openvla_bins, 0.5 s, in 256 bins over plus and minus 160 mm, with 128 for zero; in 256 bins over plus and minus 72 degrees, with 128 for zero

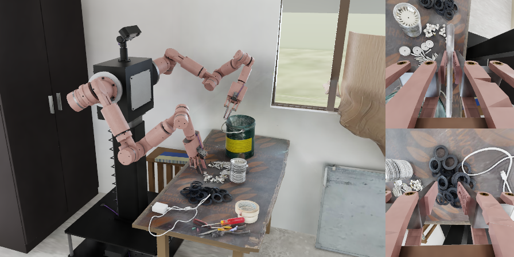R 42 183 1700, 26 78 57, -60 59 -54, 32. L 184 -67 2036, -40 91 -5, -91 -40 8, 10. Camera 929, 0 -94 -34

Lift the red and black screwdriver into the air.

120 205 60 110 116 141 134 168 105 184 131 186 110 0
